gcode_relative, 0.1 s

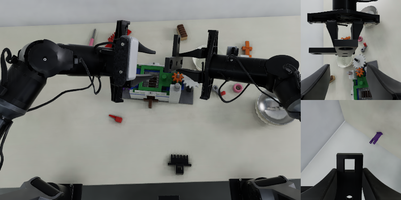R 303 -78 324, 38 85 -35, -78 10 -62, 32. L 261 9 387, 27 -78 -56, -80 13 -58, 47. Camera -17 -1 830, 40 1 -92, -2 -100 -2

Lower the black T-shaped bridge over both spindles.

T1 G91 G1 X0.0 Y0.0 Z0.0 A0.0 B0.0 C0.0 S0.0
T2 G91 G1 X-0.5 Y0.0 Z-0.2 A0.0 B0.0 C0.0 S46.2
